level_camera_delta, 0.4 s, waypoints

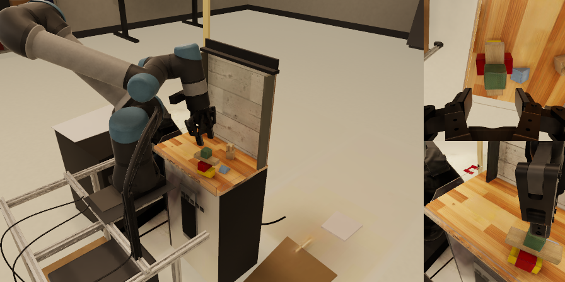R -21 564 955, 18 98 -13, 57 0 82, 48. Camera 713, 0 52 86, 100 0 0

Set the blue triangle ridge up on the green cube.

R501491500500500499501
